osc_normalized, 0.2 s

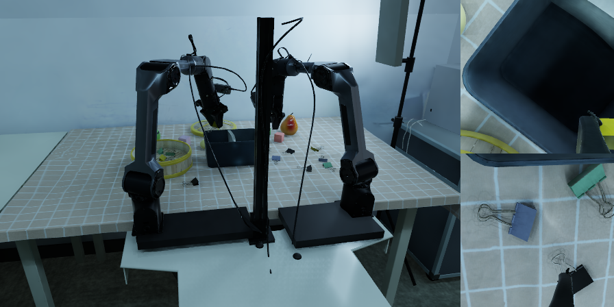R 397 -151 139, 17 -2 -98, 98 0 17, 51. L 367 69 161, 15 -24 -96, -79 -61 3, 32. Camera -801 186 565, 90 -13 -41, -14 -99 0

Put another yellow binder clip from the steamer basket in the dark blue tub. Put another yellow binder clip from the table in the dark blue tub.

[0.020, -0.172, 0.002, -0.016, 0.013, 0.051, -0.06, 0.023, -0.152, -0.006, -0.006, -0.060, -0.219, 0.57]
